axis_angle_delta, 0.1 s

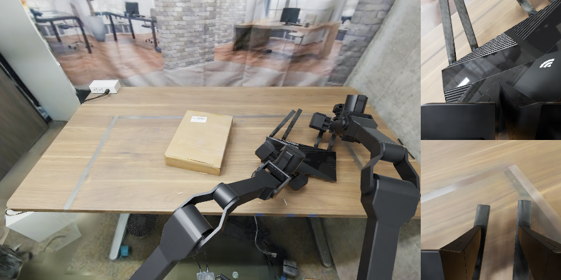R 626 -456 60, 70 -22 -68, -39 -92 -10, 39. L 481 -233 44, 79 -41 -46, -59 -71 -38, 0. Camera 23 19 639, 68 2 -73, 1 -100 -2

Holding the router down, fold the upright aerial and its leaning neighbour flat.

right position: 0.3 -0.1 -0.9; rotation: 0.30 -0.91 -0.29 0.2; gripper: 4.0
left position: -0.1 0.1 -0.9; rotation: 0.57 0.81 -0.10 1.6
